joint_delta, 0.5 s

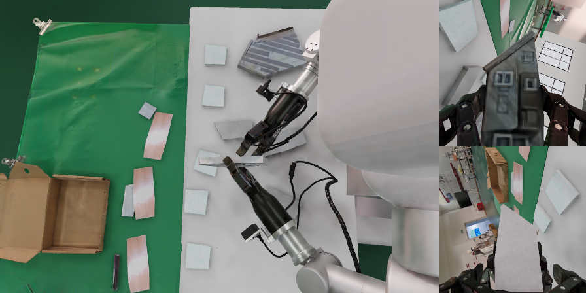R joints -8 26 -99 89 131 -49 64, 217 -10 169, 54 80 -26, -41 -2 -91, 105. L joints 6 -20 98 -91 54 -41 115, 252 -5 154, 62 -74 -27, 42 1 91, 72. Camera 279 105 990, 2 -18 -98, -100 -9 0

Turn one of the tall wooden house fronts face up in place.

R443539546524510480474501 L558480458490428435478484
